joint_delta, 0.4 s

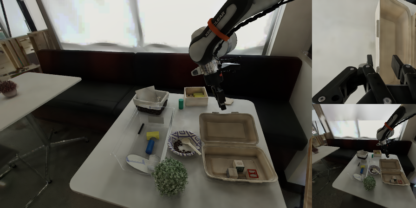R joints -5 27 -14 -114 2 115 -57, 452 -179 139, -44 5 -90, -52 80 30, 36. Camera 274 464 589, 56 -61 -56, -77 -63 -8

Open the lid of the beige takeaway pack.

R501523504463505560496501
